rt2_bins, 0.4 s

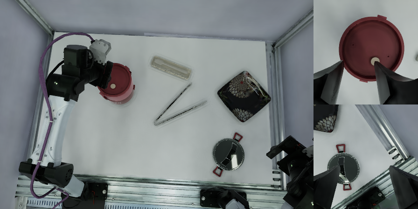R 200 -449 256, 51 -37 -78, -58 -81 1, 89. L 467 222 236, 56 -27 -79, -40 -92 3, 55. Camera 197 -1 1009, 21 1 -98, 6 -100 0

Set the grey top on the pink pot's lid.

0 128 128 128 128 128 128 0 108 87 126 131 121 117 98
